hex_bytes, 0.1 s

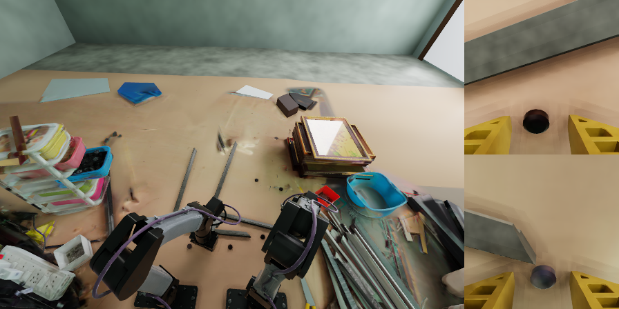R 245 799 314, 0 100 0, 100 0 8, 37. L -96 799 286, 0 100 0, 92 0 -38, 37. Camera 813, 1 71 70, 100 -1 0

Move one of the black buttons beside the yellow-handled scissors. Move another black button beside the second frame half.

800800800800800800E457FC7F2800800800800E30
